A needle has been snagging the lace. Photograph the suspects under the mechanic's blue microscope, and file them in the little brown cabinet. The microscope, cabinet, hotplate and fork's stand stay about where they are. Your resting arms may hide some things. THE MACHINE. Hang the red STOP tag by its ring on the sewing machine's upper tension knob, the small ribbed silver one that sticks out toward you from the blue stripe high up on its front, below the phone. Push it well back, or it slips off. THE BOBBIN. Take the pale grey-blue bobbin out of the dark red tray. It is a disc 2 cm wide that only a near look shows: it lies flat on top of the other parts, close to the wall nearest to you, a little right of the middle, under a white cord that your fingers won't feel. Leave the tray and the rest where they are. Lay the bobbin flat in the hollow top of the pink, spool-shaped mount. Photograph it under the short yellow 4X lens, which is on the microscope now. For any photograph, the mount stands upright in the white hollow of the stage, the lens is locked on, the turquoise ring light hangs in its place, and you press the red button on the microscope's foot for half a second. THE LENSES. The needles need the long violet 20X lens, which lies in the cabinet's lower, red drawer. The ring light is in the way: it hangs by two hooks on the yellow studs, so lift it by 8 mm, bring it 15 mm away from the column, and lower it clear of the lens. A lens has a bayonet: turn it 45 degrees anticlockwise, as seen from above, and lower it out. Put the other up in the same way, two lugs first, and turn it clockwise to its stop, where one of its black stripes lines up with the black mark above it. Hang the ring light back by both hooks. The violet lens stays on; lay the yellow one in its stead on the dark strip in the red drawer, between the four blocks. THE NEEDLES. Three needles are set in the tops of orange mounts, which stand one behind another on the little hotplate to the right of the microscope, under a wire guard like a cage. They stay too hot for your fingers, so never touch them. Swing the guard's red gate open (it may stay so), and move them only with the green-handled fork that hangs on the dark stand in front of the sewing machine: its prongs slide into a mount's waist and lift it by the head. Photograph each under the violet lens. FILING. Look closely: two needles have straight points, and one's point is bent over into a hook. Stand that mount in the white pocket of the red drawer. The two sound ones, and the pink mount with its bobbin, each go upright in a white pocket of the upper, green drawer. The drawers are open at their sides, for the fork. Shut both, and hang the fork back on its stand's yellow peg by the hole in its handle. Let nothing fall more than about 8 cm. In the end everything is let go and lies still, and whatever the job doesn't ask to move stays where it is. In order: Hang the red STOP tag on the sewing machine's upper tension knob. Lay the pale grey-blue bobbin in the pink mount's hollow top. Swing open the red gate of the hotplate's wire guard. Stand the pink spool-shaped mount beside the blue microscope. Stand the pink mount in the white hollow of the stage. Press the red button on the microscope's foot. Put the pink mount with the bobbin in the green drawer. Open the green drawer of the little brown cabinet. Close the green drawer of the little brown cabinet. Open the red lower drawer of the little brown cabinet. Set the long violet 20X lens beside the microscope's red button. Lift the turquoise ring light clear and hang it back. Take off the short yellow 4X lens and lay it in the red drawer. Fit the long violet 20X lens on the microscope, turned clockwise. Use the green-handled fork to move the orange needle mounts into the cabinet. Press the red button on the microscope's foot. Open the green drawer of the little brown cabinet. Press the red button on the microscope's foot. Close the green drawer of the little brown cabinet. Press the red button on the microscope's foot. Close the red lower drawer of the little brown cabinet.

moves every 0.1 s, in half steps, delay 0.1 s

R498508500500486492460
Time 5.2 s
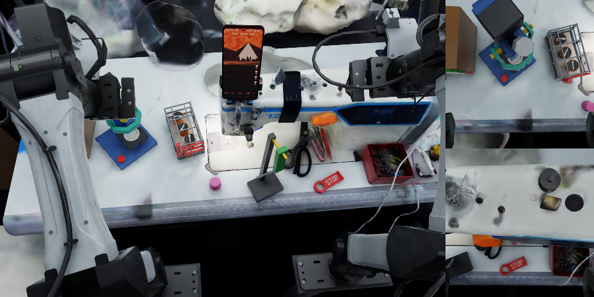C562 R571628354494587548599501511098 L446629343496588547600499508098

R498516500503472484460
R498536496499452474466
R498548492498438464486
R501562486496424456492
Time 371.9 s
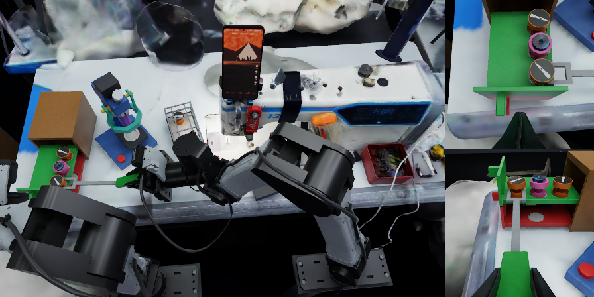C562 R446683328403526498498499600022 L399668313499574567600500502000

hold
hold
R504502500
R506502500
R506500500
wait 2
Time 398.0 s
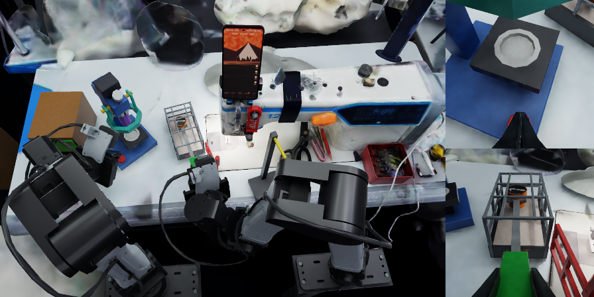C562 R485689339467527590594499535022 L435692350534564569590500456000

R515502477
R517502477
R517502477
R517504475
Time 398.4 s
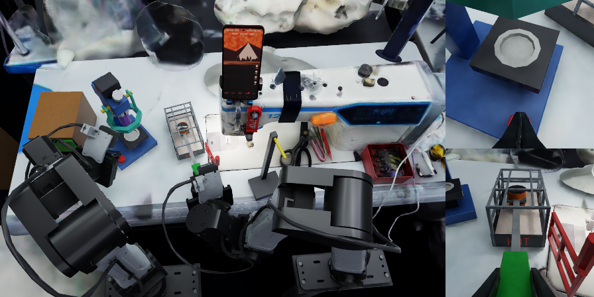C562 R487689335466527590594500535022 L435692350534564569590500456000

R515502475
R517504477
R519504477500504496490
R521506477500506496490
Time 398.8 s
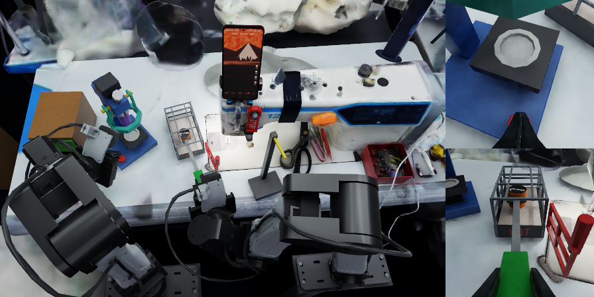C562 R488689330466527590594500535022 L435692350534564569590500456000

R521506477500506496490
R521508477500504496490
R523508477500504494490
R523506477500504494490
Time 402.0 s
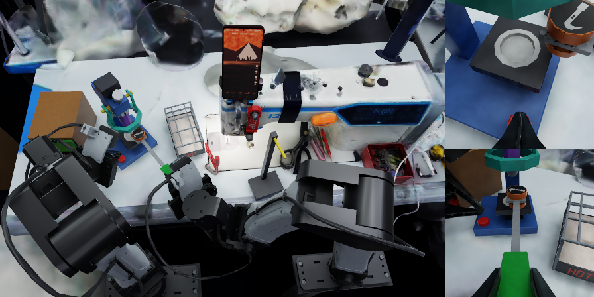C562 R471681332439528574577500564022 L435692350534564569590500456000

R484498505
R486498505
R492496504
R496496502
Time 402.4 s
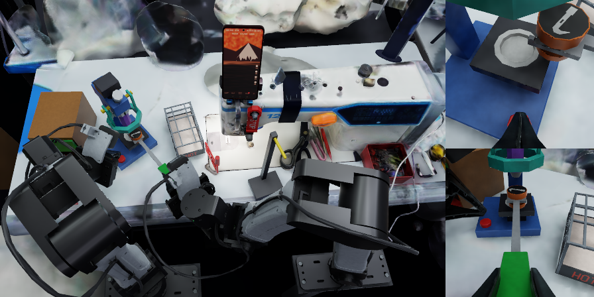C562 R469681332438528573576499565022 L435692350534564569590500456000

hold
hold
hold
hold
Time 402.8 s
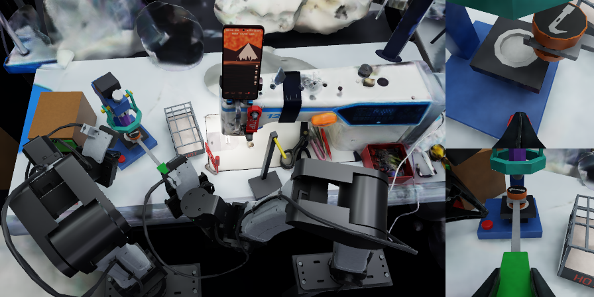C562 R469681332437527573576500566022 L435692350534564569590500456000

R494504508
R489506514
R489506514
R496506506
hold
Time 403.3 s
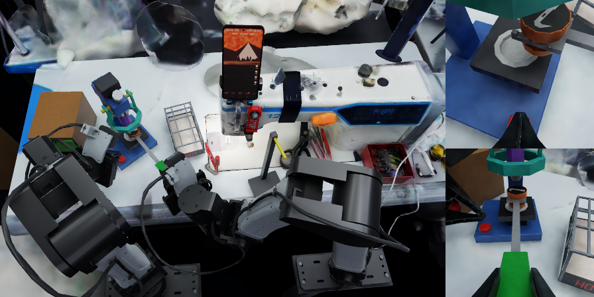C562 R468681334437527573576500565022 L435692350534564569590500456000

hold
R494506504
R487510511
R489508512
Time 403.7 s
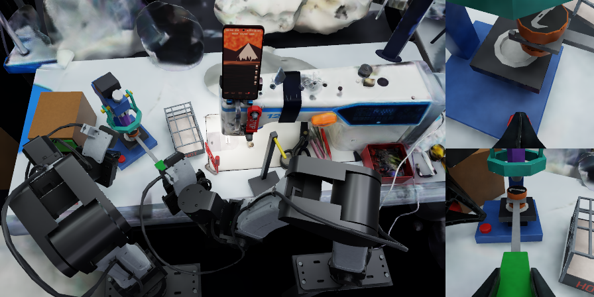C562 R467681335437527573576500565022 L435692350534564569590500456000

R496504508
hold
hold
R494504506
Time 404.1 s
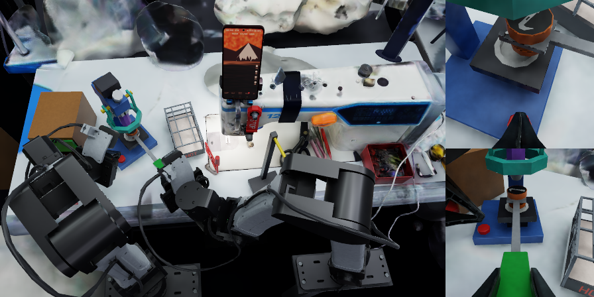C562 R466682336437527573576500565022 L435692350534564569590500456000

R489506512502500500490
R489506512
R494504506
hold
hold
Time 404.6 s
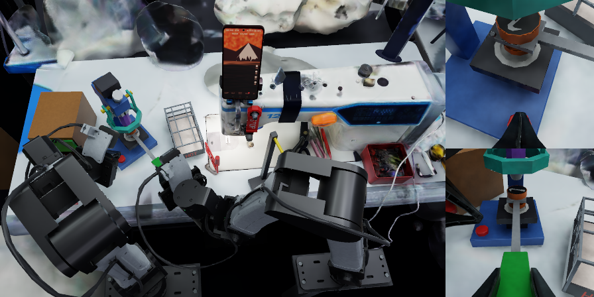C562 R465683337437527573576499565022 L435692350534564569590500456000

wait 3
R500504500
R500510500
R500508500
R500506500
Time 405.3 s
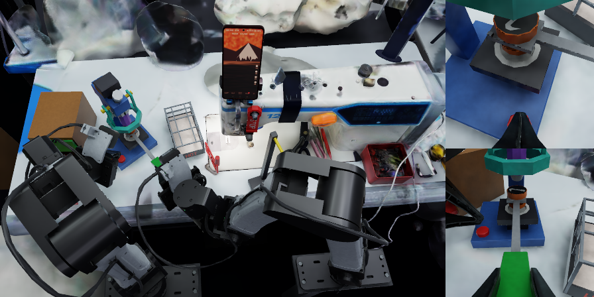C562 R464684337437527573576499565022 L435692350534564569590500456000

hold
hold
hold
hold
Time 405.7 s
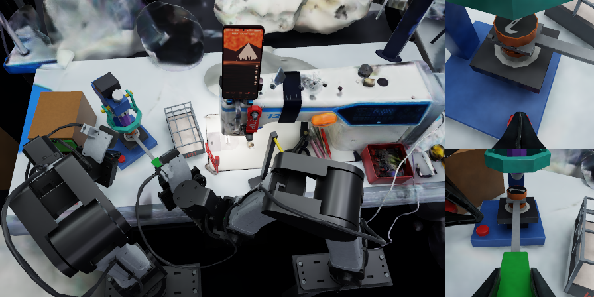C562 R464684338437526573576499565022 L435692350534564569590500456000

hold
R500510500
R500518498
R502518498
R502508498
hold
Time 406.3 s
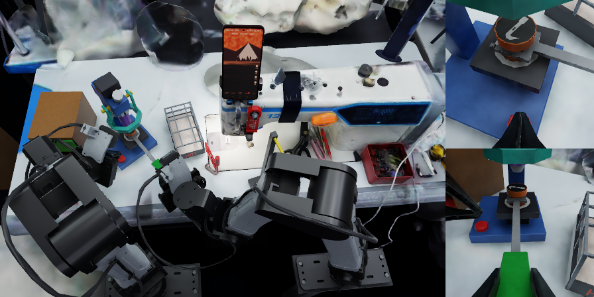C562 R464686338437527573576499565022 L435692350534564569590500456000

hold
R504502498
R504504498
R504504498
R504504498
R504504498
R504504498
R504504498
hold
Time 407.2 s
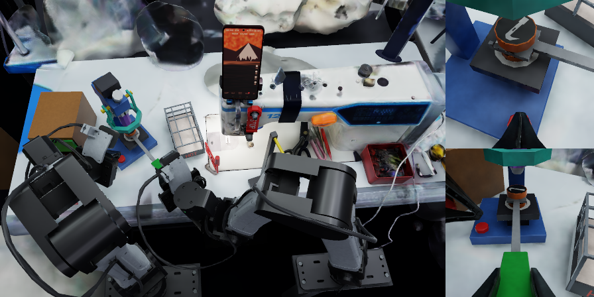C562 R464686338437526573576500565022 L435692350534564569590500456000

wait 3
L498506504502500502500
L494512506504500504500
L494522506
L496534502
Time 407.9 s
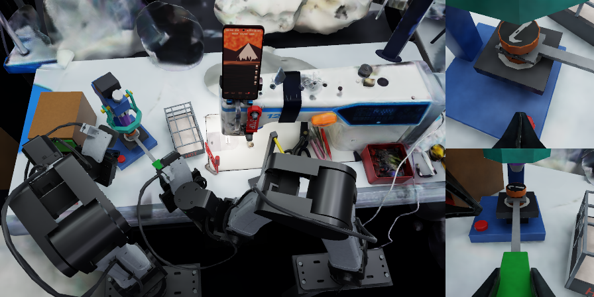C562 R465686337437527573576499565022 L434692351533563570590503456000

L504542494496500498500
L508542490494500496500
L506530492
L504522494
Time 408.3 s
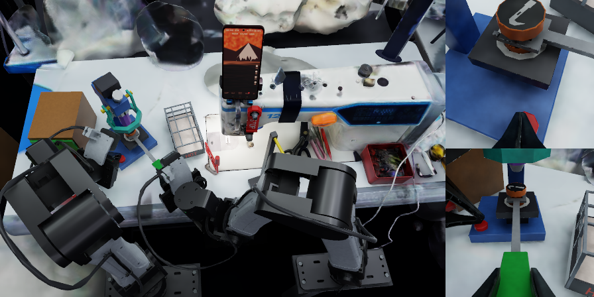C562 R465686337437527573576499565022 L435696351533564569590501456000

L504516494
L504516492
L506516492
L506516492
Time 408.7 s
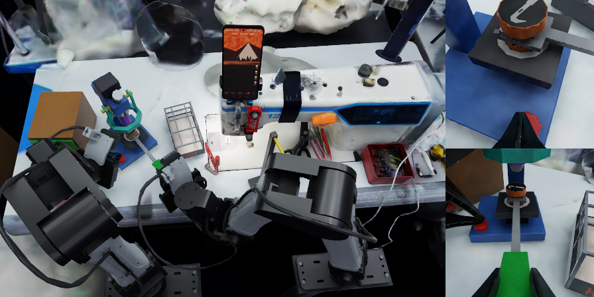C562 R465686337437527573576499565022 L434697351533563570590502456000

L506514492
L506512492
L506510492
L506508492
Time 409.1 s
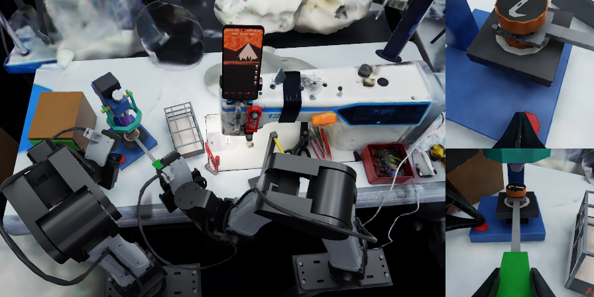C562 R465686337437527573576499565022 L434698351533564570590502456000

L504506494
L504506494
L504506494
L502506494
L502504494
L502504496
L504504496
L504504496
L502504496
L502504496
L502504496
L502504496
L502504496
R500496500500500498490 L513494487492500494500
R500492502500500496490 L523482477487502487500
R498482502 L528460457487504487500
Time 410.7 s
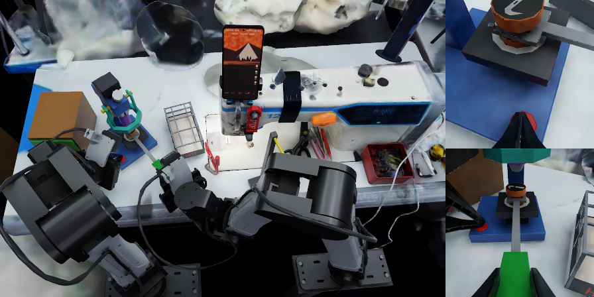C562 R465686337437527573576499565022 L436698349535564568589498455000

R496470504502500500490 L525436443488504489500
R494472504 L499406432498502500500
R494478504 L469380430511498513500
R494486504 L407394431513480525500
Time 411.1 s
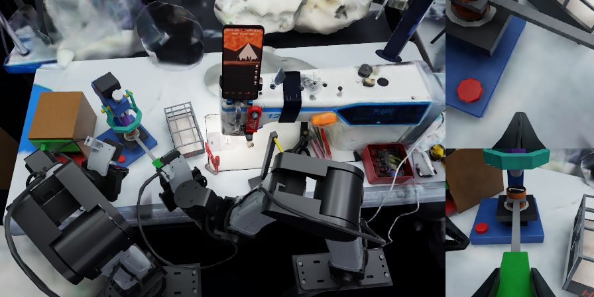C562 R465684337437527573576499565022 L440692338541568561589485457000

R494484504 L365420429509466530500
R494484504 L341452424501456528500
R492482504 L336468422495452526500
R492484504 L349476433495458524500
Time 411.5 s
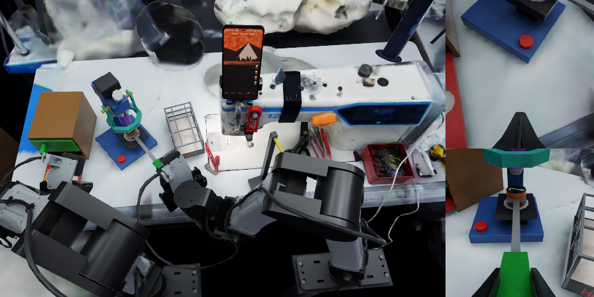C562 R465685337438528573576498565022 L422684324522571567597490478000

R494486504 L363476443497462524500
R498492502 L390472463499474524500
L407468476501482524500
L428468491503490524500
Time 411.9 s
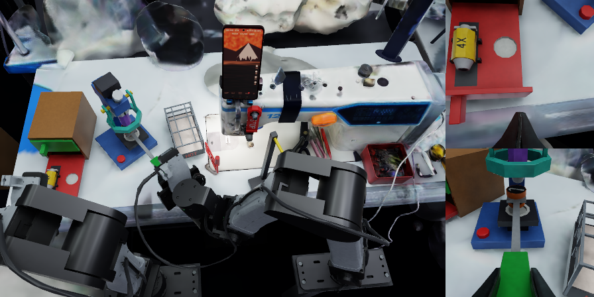C562 R464683338437526573576498565022 L407685314509575566599490498000

L444468499505494522500
L454468504505496522500
L456468506505496522500
L456468506505496522500
L456468506507496522500
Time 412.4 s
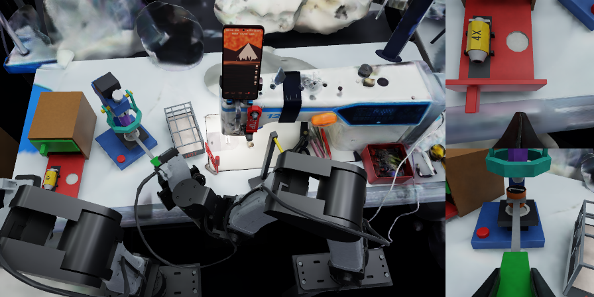C562 R464683338437526573576498565022 L404685313507576565600491500000

L458468506505496520500
L468472504505498516500
L482480505504498510500
L494488504504500506500
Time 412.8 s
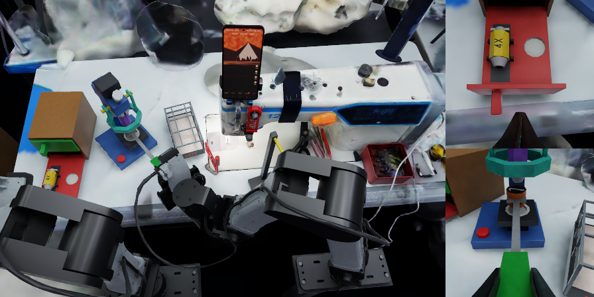C562 R464683338437526573576498565022 L399682313499575566600500502000

L500496502
hold
L504500502
L504500502
L504500502
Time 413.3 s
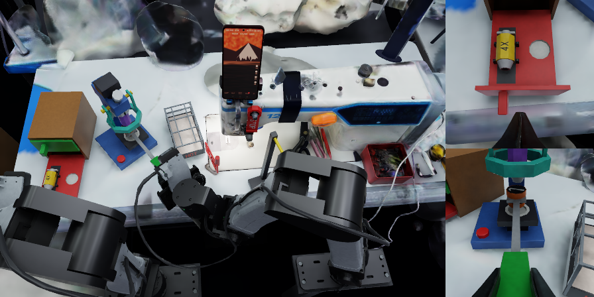C562 R464683338437526573576498565022 L399681313498575566600501502000

L504502502
L504502500
L504502500
L504502500
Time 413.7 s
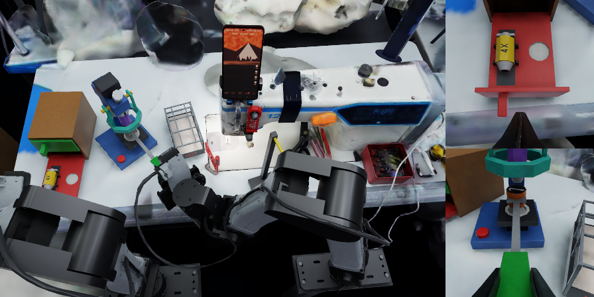C562 R464683338437526573576498565022 L399681313498574567600500502000

L502504500
R500500496
R502500492 L502504500
R502500492 L502504500
R500500492 L504504498
R502500494 L504504498
R502500494 L502502500
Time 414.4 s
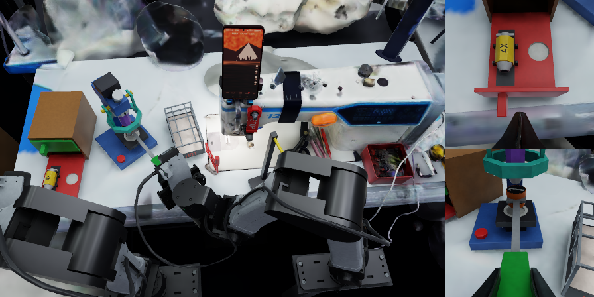C562 R464682338438526574576498565022 L399681313499574567600500502000

R500502494
R500502492
R502504494
R502504494
R502504494
R500504496
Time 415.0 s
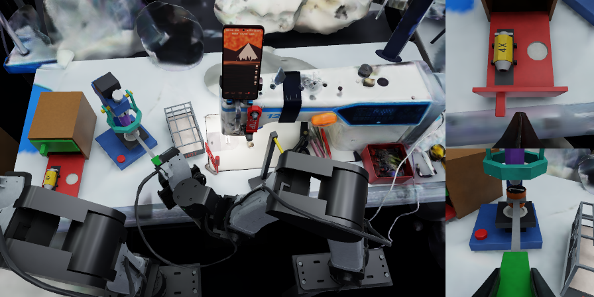C562 R465682338438526574576498565022 L399681313499574567600500502000

R500502496
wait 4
R502500498
R502500496
R502500496
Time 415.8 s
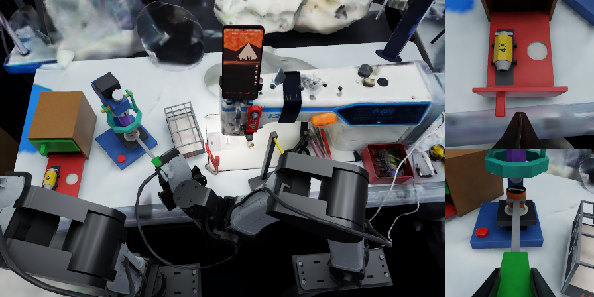C562 R465682337438526574576498565022 L399681313499574567600500502000

hold
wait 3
R504502498
R504500496
R504500496
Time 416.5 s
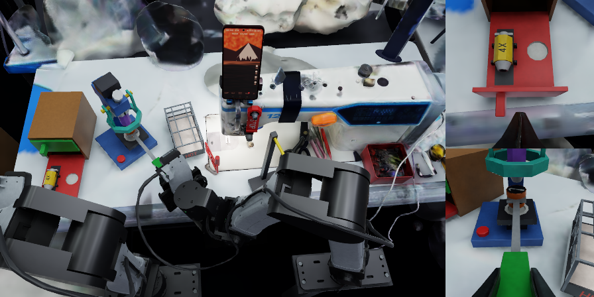C562 R466683337438527574576498565022 L399681313499574567600500502000

hold
hold
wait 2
R506496494
R515494487
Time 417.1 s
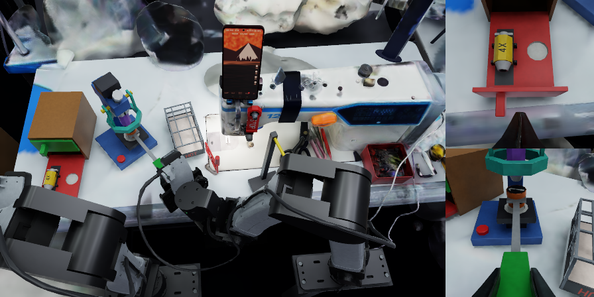C562 R466682336438527574576498565022 L399681313499574567600500502000

R523488475500496502490
R526484467502494504490
R532488463500490502490
R536490464500486500490
